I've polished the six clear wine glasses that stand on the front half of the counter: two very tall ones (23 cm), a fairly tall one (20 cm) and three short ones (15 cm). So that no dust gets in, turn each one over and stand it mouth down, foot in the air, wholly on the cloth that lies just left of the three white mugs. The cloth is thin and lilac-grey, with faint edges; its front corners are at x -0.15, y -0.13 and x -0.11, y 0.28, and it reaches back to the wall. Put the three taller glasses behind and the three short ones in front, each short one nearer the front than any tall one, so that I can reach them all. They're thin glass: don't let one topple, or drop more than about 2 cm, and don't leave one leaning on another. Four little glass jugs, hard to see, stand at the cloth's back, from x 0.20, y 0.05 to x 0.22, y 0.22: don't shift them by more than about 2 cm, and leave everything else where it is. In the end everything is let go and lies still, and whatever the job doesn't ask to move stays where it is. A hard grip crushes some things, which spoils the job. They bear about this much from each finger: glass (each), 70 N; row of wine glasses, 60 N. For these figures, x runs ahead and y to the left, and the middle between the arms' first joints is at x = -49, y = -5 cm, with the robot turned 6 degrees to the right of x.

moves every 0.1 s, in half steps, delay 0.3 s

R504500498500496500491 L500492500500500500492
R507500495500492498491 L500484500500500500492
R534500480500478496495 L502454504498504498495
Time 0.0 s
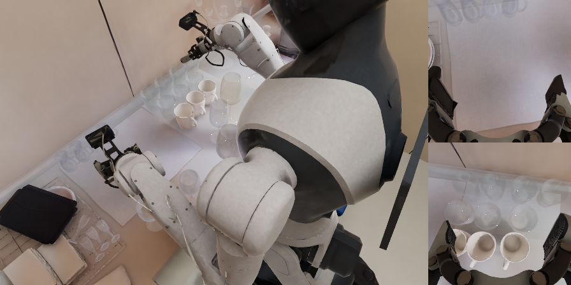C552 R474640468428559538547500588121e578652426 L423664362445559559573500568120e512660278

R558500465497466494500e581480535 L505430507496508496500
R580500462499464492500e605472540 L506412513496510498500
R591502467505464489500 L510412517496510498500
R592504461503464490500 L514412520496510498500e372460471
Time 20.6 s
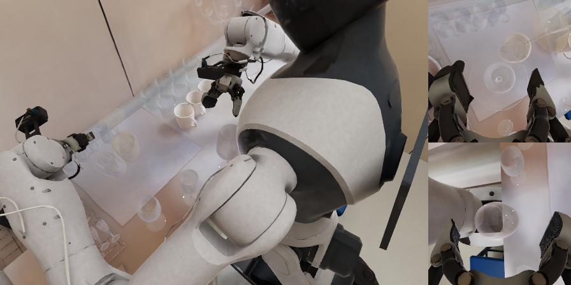C552 R507635376473567430423528557112e587629447 L403641359483569570585474546075e460621255

R517512490506474517500e511480509 L494518517494508515490
R508508497503486510500e512470515 L495512507499506508490
R503506506504494504500 L496504504
R500502504
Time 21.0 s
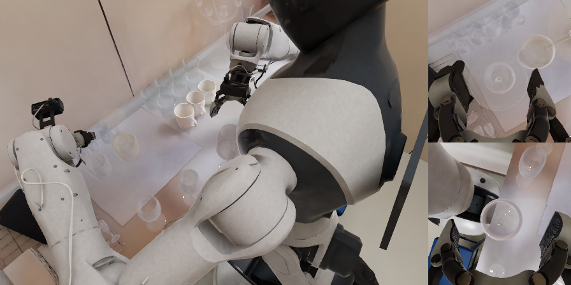C552 R514638371480570431405503531112e588626449 L399647366474571565592498539075e457622261

hold
hold
hold
hold
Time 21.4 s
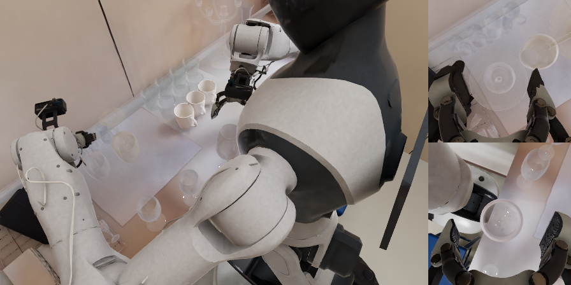C552 R515639371481570432404500526112e589623451 L399647366473571565593500537075e457622261

hold
R500516500 L500506500
R500530500 L500512500
R502550496 L500522500
R501566494e521512493 L502528500
R505568495e523510493 L504530500
R506562499 L502526500
R504542498 L500518500
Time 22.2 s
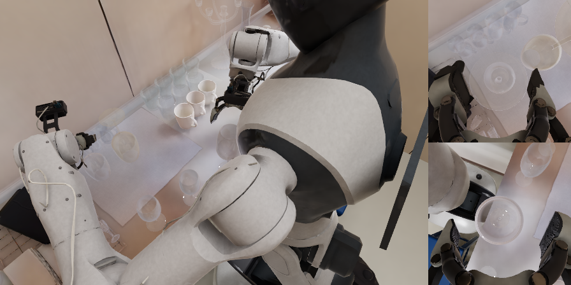C552 R514646371480571432404498527112e591625450 L398650366473570566593501538075e457623261

R504526496 L502512500
R502512498 L502506500
R502504498
hold
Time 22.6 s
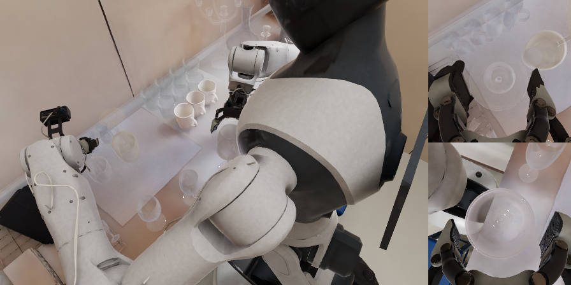C552 R514656371481571432404499527112e594627448 L398654366473571566593500538075e458624261

hold
R500500498500500500460 L500500500500500500538
R500500498500500500460 L500500500500500500538
R500500498500500500462 L500500500500500500530
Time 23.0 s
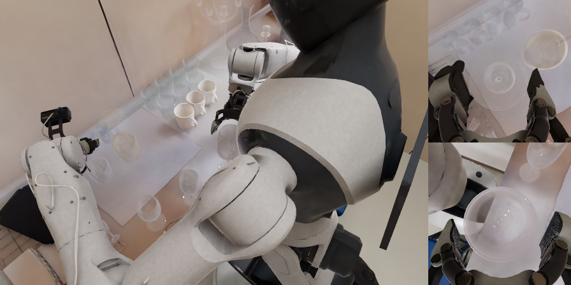C552 R514658371481571432404500527112e595628448 L398655366473571566593500538075e458624260

R500500500500500500481 L500500500500500500510
R500496500500502498482 L500498500
R500494500498504496482 L500494500
R496474504495514489490 L502480502
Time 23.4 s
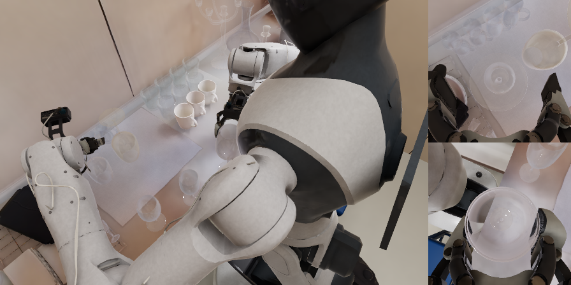C552 R514658371481571432404500527081e595628448 L398655366473570566593500538111e458624260

R493456509494524481490 L504466502
R479440529491536475490 L509446507502498498500
R467428544484546468490 L514436513502496496500
R449432566480554466490e500454520 L525432523508490485500
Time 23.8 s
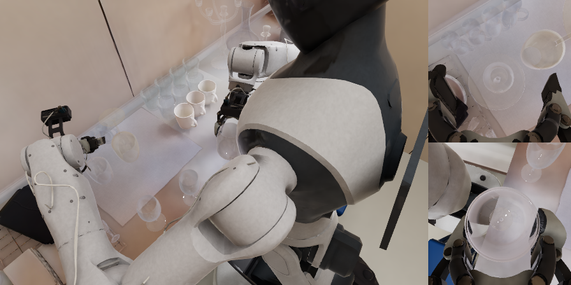C552 R514655371481570431406508534081e594626449 L399653367474571565593500537112e458624261

R440436575476556467490e504458516 L536434530515486472500
R438444586470556467490 L542440531522482461500
R436448586466554472490 L544444533527480457500
R432454591465556476490 L548450535529480454500
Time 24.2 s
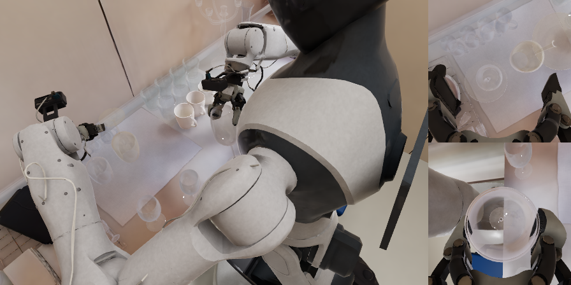C552 R507641379475565429428537559081e594620452 L404642370476571566590490543112e456623263

R432454591461556478490 L552454534531478454500
R434456592458556483490 L552456532533478456500
R434458590456556487490 L552456532535478456500
R436460590455556491490 L552456530537478457500
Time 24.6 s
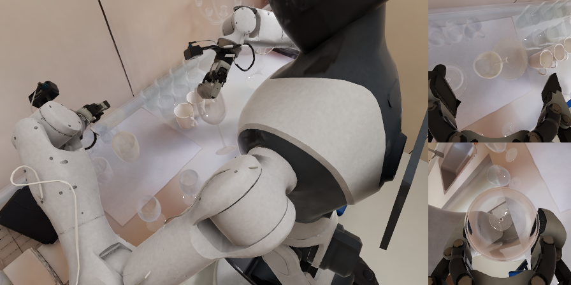C552 R494631395458553426465565567081e595617453 L413631377487563577573454550112e457627268

R438460590455556495490 L554456528540480459500
R440462588454556499490 L551456524542480461500
R442460585454554503490 L549456522542478463500
R449466577457552509490 L544460517544478463500
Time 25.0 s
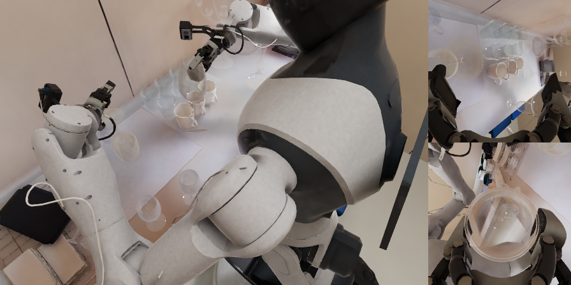C552 R480621413433534434496587549081e598618452 L423621383491545589545422544112e465638272

R452466570459550513490e503548477 L540464513546478464500
R469478542467538512490e499548478 L523480505539480471500
R479484525473528513490 L514490502533486476500
R491490507485516510490 L504496500520490486500
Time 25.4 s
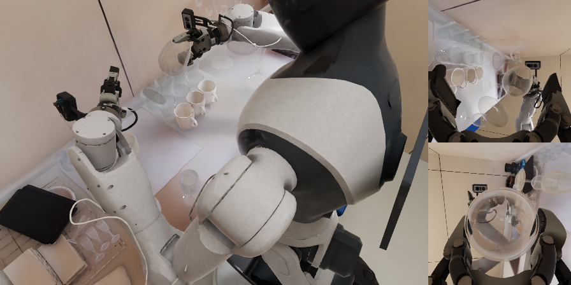C552 R467613432410513459506598517080e601622450 L432613388484518597516404521112e482653282

R498494500493506505490 L502502498511496493500
R500494498
R500494500
R500494500
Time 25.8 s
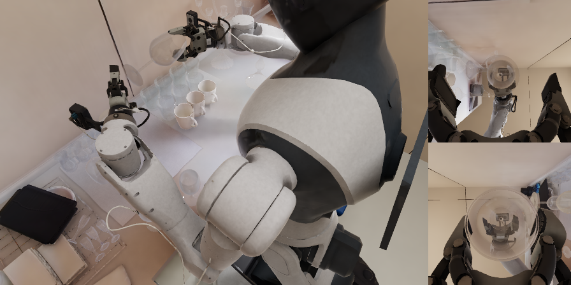C552 R463611437403501475501600501080e601629446 L435610389476501597502400502112e499659289

R500494500
R500494500
hold
hold
hold
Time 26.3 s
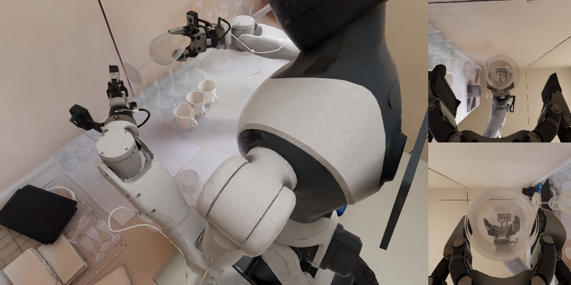C552 R463610437403501476501600500080e601629446 L435610389476500597501400500112e500660290

hold
L506496517
L510494535
L524494552
L531496559498502500500
L530496547
L522494532
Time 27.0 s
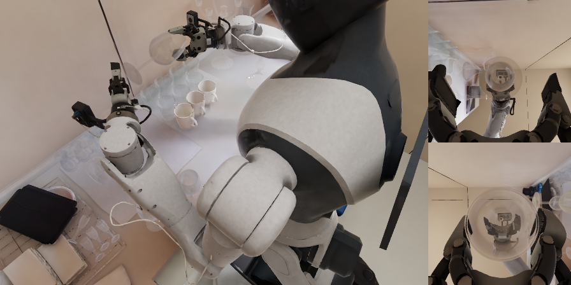C552 R463610437403500476500600500080e601629446 L436610393475500597501400500112e500660292

L510498515
L505500507
hold
hold
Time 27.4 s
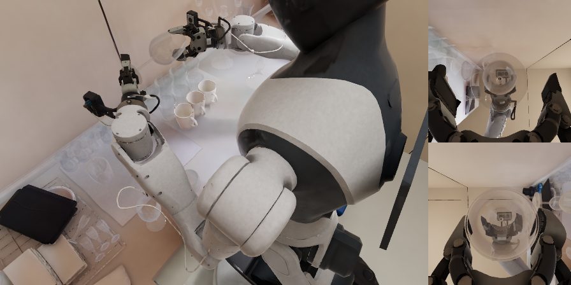C552 R463610437403500476500600500080e601629446 L440610400476501597500400501112e500659296

hold
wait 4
L500500500500500500460
L500500500500500500460
L500500500500500500460
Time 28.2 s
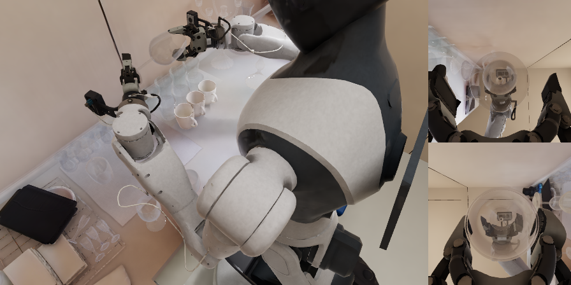C552 R463610437403500476500600500080e601629446 L441610401476501597501400501112e500659297

L500500500500500500473
L500500500500500500475
L500500500500500500476
R500500500500500500528 L500500500500500500476
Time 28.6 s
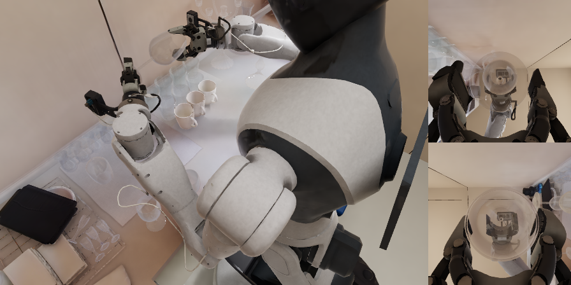C552 R463610437403500476500600500080e601629446 L441610401476501597501400501078e500659297

R500500500500500500528
R502502502500500500521 L500498496
R505504505500500498505 L497498494500504500490
R516508512 L488500481498514502490
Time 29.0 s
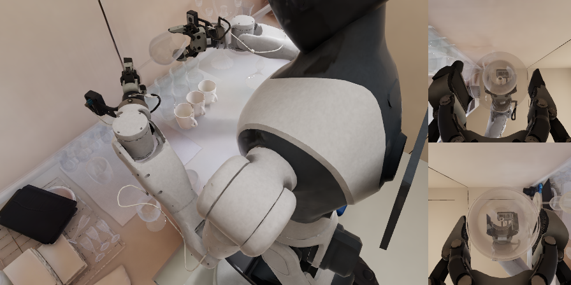C552 R463610437403500476500600500094e601629446 L441610401476501597501400501078e500659296

R526512519 L476500469496520502490
R531518525 L457506461484524514490
R533520524 L451510459475530525490
R533518526 L447520476464532538490
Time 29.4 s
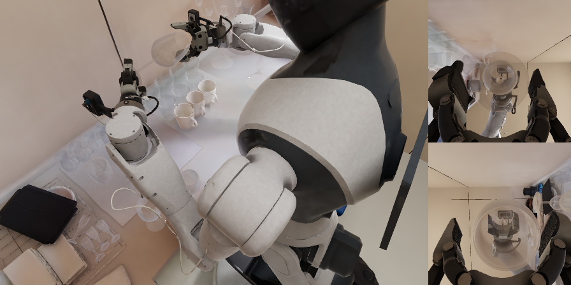C552 R465610438403500475500600500107e603628446 L440610399484502599501400502078e495658294

R534514528 L453530495457532545490
R532508531 L476536521458534551490
R528502535 L493540539462534555490
R524494533 L508542549466536556490
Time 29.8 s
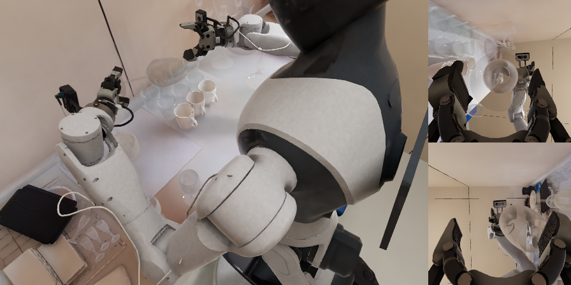C552 R471612443403499475500600500107e610625446 L432614394504522598523405520078e473648285

R520490530 L514540553468536556490
R512492521 L516540554473534558490
R506498515 L520540554477534561490
R503502508 L522544550481536561490
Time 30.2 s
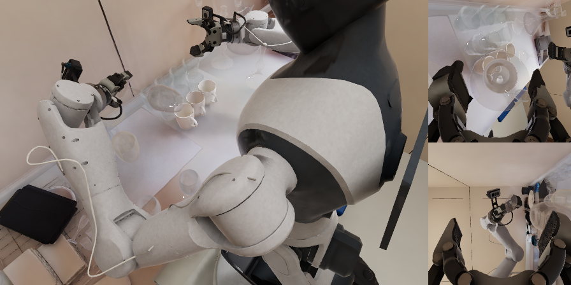C552 R477610448403500475500600500107e614622446 L432623402513550585565430531078e456632288

R502502504 L521548546485536560490
L514546531490530554490e489476511
L512540519493524547490e492484499
L500528504496514531490
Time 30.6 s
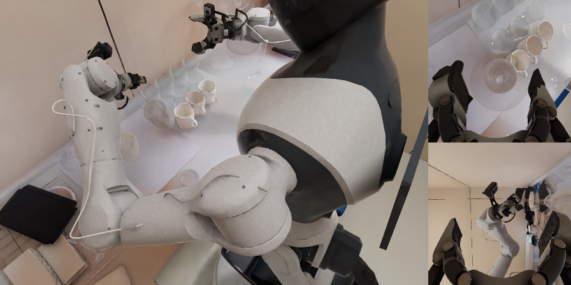C552 R478609450403500475500600500107e615620446 L435633412506568573594471518078e451623297

L502512502500508514490
L496502498501502506490
hold
hold
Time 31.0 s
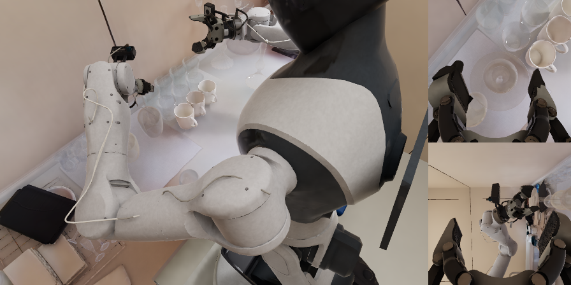C552 R478609451403500476500600500107e615620446 L437640416498571570600499504078e450621298

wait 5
L500506500
L500512500
L502522500
L502528500
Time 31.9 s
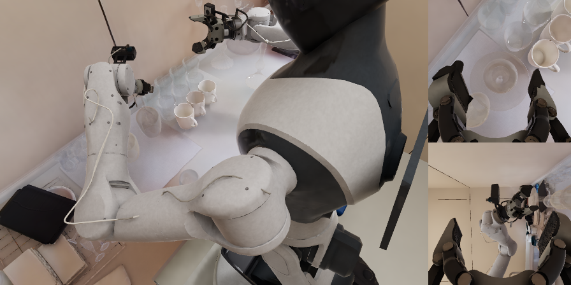C552 R478610451403500476500600500107e615620446 L437640416497571570600501504078e450621298

L502528500
L500526500
L500518500
L500512498
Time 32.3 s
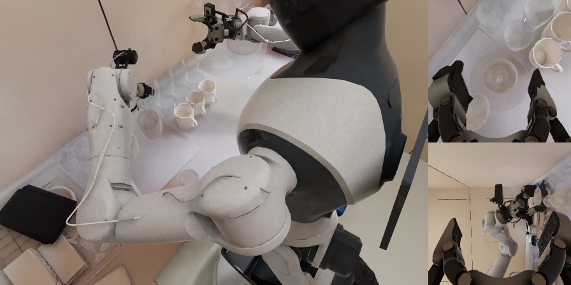C552 R478610451403500476500600500107e615620446 L437643416497571571600501504078e450622297

L500506500
hold
hold
hold
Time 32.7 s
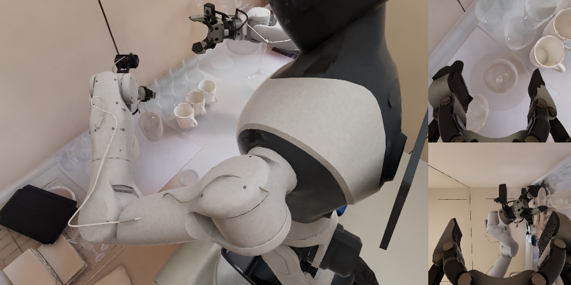C552 R478610451403500476500600500107e615620446 L437647416497571570600501504078e451623297

R500500500500500502490 L500502500498500500522
R500500500500500502490 L500502500498500500522
R500500500502500500494 L500500500498500500517
L500494500
R497504488507494495500 L500480498
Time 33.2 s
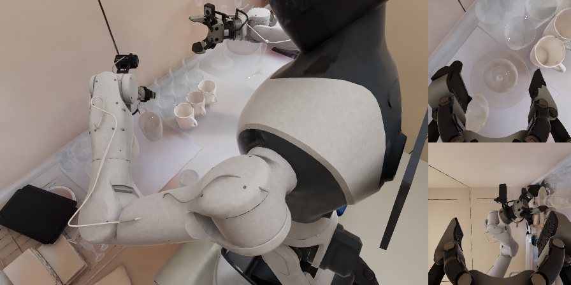C552 R478610450403500476500600500104e615620446 L437647416497571570600501504080e451623297

R495508476515490492500 L502470496
R488514449523484489500 L500450482502498496500
R483524423531480486500 L498440468501498492500
R477528394535476486500 L494440446502492484500
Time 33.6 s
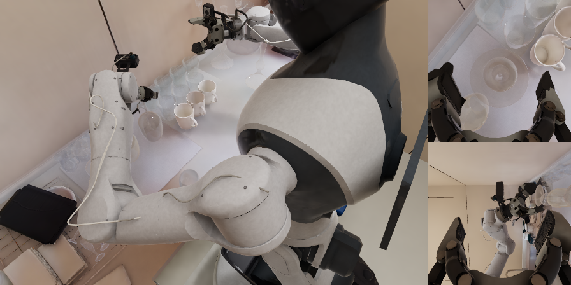C552 R478611449404503474502600503098e615620447 L437647416497572569600501503098e451623297

R476532378537474488500 L496446430503488473500
R474532366539472489500 L492460414504480465500
R474534364541472489500 L489470409505474459500
R472534360541470493500 L487482403507474457500
